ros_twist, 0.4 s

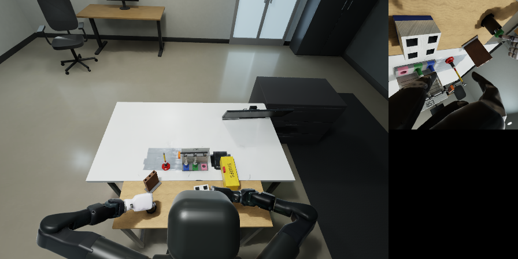R 331 -41 188, 43 67 -60, -48 74 48, 54, tips 4 88 179, 5 159 194, -8 97 125, -27 96 127, -46 98 126. L 313 278 109, 26 1 -97, 2 -100 -1, 54, tips 37 88 158, 40 163 168, 39 104 106, 57 107 99, 74 111 95. Camera -47 37 1144, 66 0 -75, 3 -100 3

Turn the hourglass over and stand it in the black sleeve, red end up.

right_twist: {linear: {x: -0.077, y: 0.048, z: 0.036}, angular: {x: 0.16, y: 0.23, z: 0.33}}
right_gripper: {position: 0.060}
right_thumb: {thumb_x: 0.000, thumb_y: 0.000, thumb_z: 0.000}
right_index: {index_x: 0.000, index_y: 0.000, index_z: 0.000}
right_middle: {middle_x: 0.000, middle_y: 0.000, middle_z: 0.000}
right_ring: {ring_x: 0.000, ring_y: 0.000, ring_z: 0.000}
right_little: {little_x: 0.000, little_y: 0.000, little_z: 0.000}
left_twist: {linear: {x: 0.007, y: 0.000, z: -0.050}, angular: {x: 0.00, y: 0.01, z: 0.00}}
left_gripper: {position: 0.060}
left_thumb: {thumb_x: 0.000, thumb_y: 0.000, thumb_z: 0.000}
left_index: {index_x: 0.000, index_y: 0.000, index_z: 0.000}
left_middle: {middle_x: 0.000, middle_y: 0.000, middle_z: 0.000}
left_ring: {ring_x: 0.000, ring_y: 0.000, ring_z: 0.000}
left_little: {little_x: 0.000, little_y: 0.000, little_z: 0.000}
